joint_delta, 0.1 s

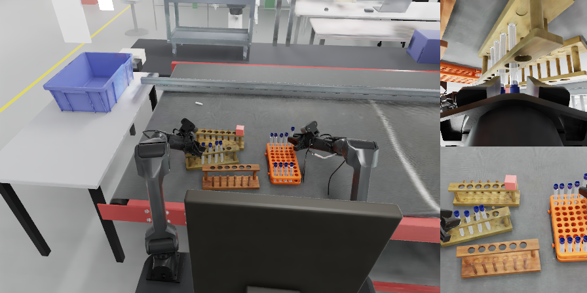R joints -10 124 -80 -78 -50 50, 550 -223 92, 70 64 -31, -68 74 0, 11. L joints 8 108 -71 -70 47 104, 462 199 117, 51 -63 -58, 78 63 0, 36. Camera -548 135 927, 78 -2 -63, -2 -100 0

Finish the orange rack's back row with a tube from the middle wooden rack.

R499512508507493483493 L486504489495482491501
